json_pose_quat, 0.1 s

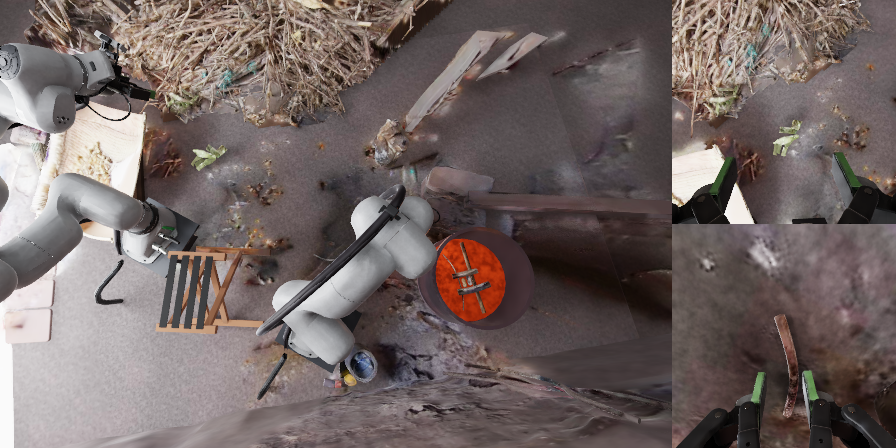R 473 -504 25, -2 0 -100, 91 -41 -1, 40. L 353 412 561, 50 0 -87, -1 -100 -1, 91. Camera 91 -384 1424, 19 10 -98, 47 -88 0
{"right": {"position": [0.473, -0.504, 0.025], "rotation": [0.004, -0.840, -0.543, 0.006], "gripper": 0.040}, "left": {"position": [0.353, 0.412, 0.561], "rotation": [0.004, -0.966, 0.008, -0.257], "gripper": 0.091}}

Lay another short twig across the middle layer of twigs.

{"right": {"position": [0.481, -0.506, 0.015], "rotation": [0.001, -0.840, -0.542, 0.001]}}
